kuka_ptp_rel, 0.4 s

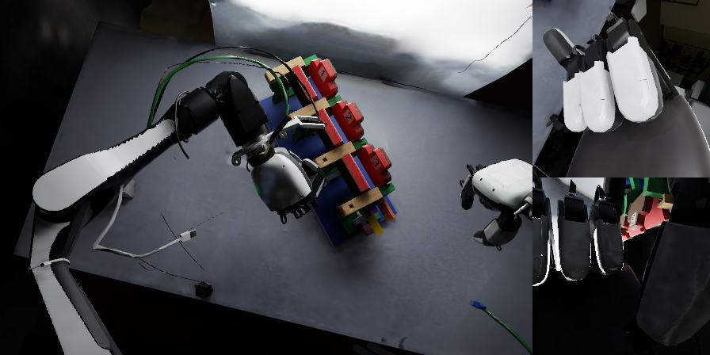R joints 14 -32 60 15 -48 -85, 384 -283 201, -42 46 -78, -89 -39 25, 44, tips 43 108 72, 47 38 78, 26 78 11, 41 75 -2, 54 74 -18. L joints 10 -77 89 -67 96 -145, 385 28 165, 4 -7 -100, -83 -56 0, 34, tips 39 -101 76, 40 -40 79, 23 -72 15, 36 -75 1, 52 -72 -12. Camera 174 47 985, 24 6 -97, 25 -97 0

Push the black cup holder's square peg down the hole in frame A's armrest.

R: GRIP(50.3)
L: PTP_REL {A1 4.82, A2 4.83, A3 -7.20, A4 1.95, A5 0.46, A6 7.54}
L: GRIP(43.8)
L: SET_thumb({thumb_x -0.1, thumb_y -0.9, thumb_z 0.2})
L: SET_index({index_x 0.0, index_y 1.0, index_z 0.3})
